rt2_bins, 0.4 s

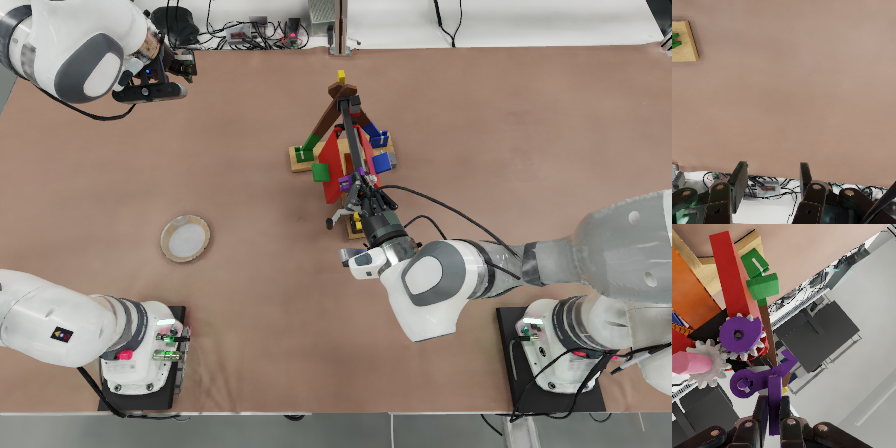R 289 -24 298, 93 32 -18, -16 80 58, 11. L 514 380 359, 43 6 -90, -16 99 -1, 44. Camera -53 19 934, 35 1 -94, 0 -100 -1

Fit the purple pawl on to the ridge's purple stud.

0 127 133 126 91 122 128 255 128 128 128 128 128 128 122
